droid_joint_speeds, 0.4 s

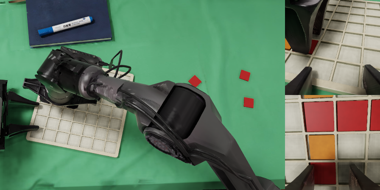R joints 56 135 -99 -4 54 72, 268 80 18, 6 5 -100, -23 -97 -7, 35. L joints 13 138 -36 98 -69 8, 228 147 16, 3 -94 -35, -100 -4 2, 50. Camera 2 -6 865, 31 -12 -94, -4 -99 11

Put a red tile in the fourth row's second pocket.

[-0.03, -0.12, 0.05, -0.01, 0.07, 0.02, 0.66, 0.00, 0.00, 0.00, 0.01, 0.00, 0.00, 0.50]
